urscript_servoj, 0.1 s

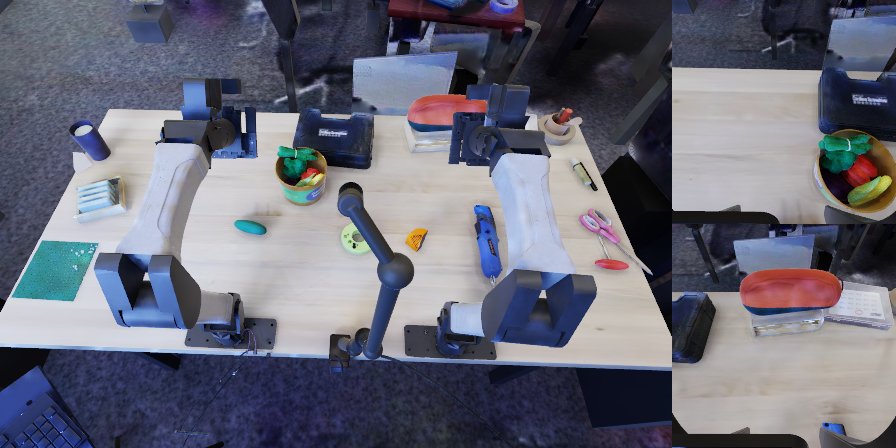R joints -3 72 74 -43 0 -3, 338 -265 236, 76 -4 -65, -3 -100 4, 60. L joints 0 72 73 -42 -1 -1, 339 247 229, 75 1 -66, 2 -100 0, 74. Camera -222 2 842, 53 2 -85, 4 -100 0
servoj([-0.0498, 1.2634, 1.2959, -0.7443, 0.0045, -0.0442]) # right
rq_move(48) # right
servoj([-0.0046, 1.2623, 1.2734, -0.7281, -0.0123, -0.0145]) # left
rq_move(1) # left

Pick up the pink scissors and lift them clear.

servoj([-0.2492, 1.3354, 1.3596, -0.8301, -0.0713, -0.3014]) # right
rq_move(54) # right
